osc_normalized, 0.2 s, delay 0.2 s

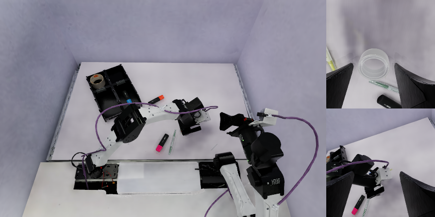R 136 -286 336, 100 4 -9, 1 -93 -38, 82. L 226 -151 28, 7 -37 -93, -98 -20 0, 74. Camera -183 2 942, 51 -3 -86, -2 -100 2

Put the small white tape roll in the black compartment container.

[0.000, 0.000, 0.000, 0.000, 0.000, 0.000, -1.00, 0.000, 0.000, 0.000, 0.000, 0.000, 0.000, -0.81]
